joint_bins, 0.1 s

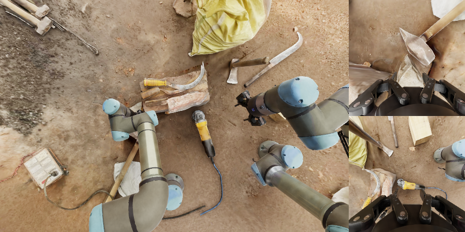R joints 105 -108 94 -78 -85 -84, 305 -90 397, -2 9 -100, -99 -17 0, 66. L joints 88 -75 115 -120 -98 -7, 465 413 35, -18 -12 -98, -12 99 -10, 80. Camera 312 210 1115, 9 -3 -100, -32 -95 0

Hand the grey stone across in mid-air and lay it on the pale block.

128 128 128 128 128 128 191 129 132 117 141 127 129 126
